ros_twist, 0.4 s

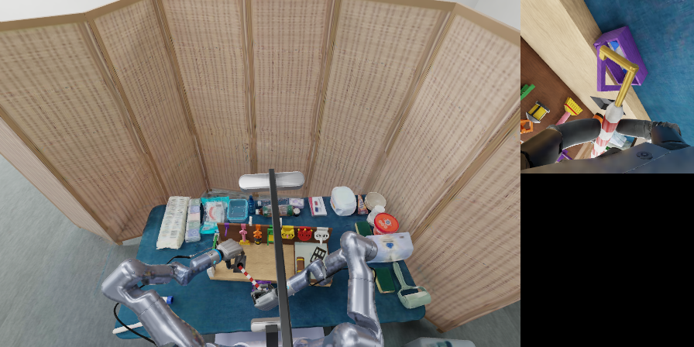R 271 27 125, 71 21 -67, -65 56 -51, 13, tips -10 103 112, -23 123 133, -28 81 85, -45 82 78, -63 85 73. L 366 128 183, -28 -21 -94, 76 -65 -8, 20, tips -5 94 117, 14 117 145, 16 84 79, 34 90 74, 51 88 66. Camera -105 22 1252, 69 -2 -73, -5 -100 -2

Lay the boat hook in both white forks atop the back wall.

right_twist: {linear: {x: 0.000, y: 0.000, z: 0.000}, angular: {x: 0.00, y: 0.00, z: 0.00}}
right_gripper: {position: 0.000}
right_thumb: {thumb_x: 0.000, thumb_y: 0.000, thumb_z: 0.000}
right_index: {index_x: 0.000, index_y: 0.000, index_z: 0.000}
right_middle: {middle_x: 0.000, middle_y: 0.000, middle_z: 0.000}
right_ring: {ring_x: 0.000, ring_y: 0.000, ring_z: 0.000}
right_little: {little_x: 0.000, little_y: 0.000, little_z: 0.000}
left_twist: {linear: {x: -0.001, y: -0.012, z: -0.029}, angular: {x: 0.16, y: -0.09, z: -0.10}}
left_gripper: {position: 0.027}
left_thumb: {thumb_x: 0.000, thumb_y: 0.000, thumb_z: 0.000}
left_index: {index_x: 0.000, index_y: 0.000, index_z: 0.000}
left_middle: {middle_x: 0.000, middle_y: 0.000, middle_z: 0.000}
left_ring: {ring_x: 0.000, ring_y: 0.000, ring_z: 0.000}
left_little: {little_x: 0.000, little_y: 0.000, little_z: 0.000}
